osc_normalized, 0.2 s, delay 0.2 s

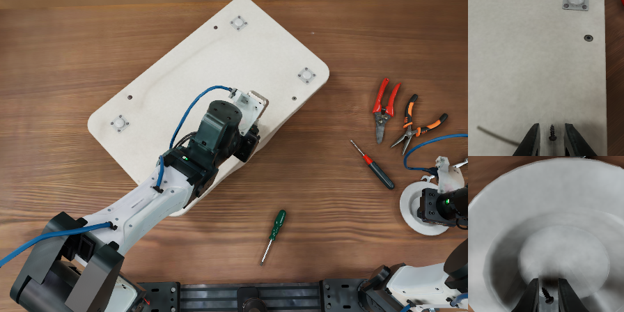R 171 -396 20, 2 12 -99, -17 -98 -13, 13. L 353 -8 144, 63 -48 -61, -61 -79 0, 16. Camera 33 26 909, 30 0 -95, -2 -100 -1

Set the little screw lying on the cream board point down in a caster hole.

[0.000, 0.000, 0.000, 0.000, 0.000, 0.000, 0.73, 0.000, 0.000, 0.003, -0.006, -0.003, 0.000, 0.66]
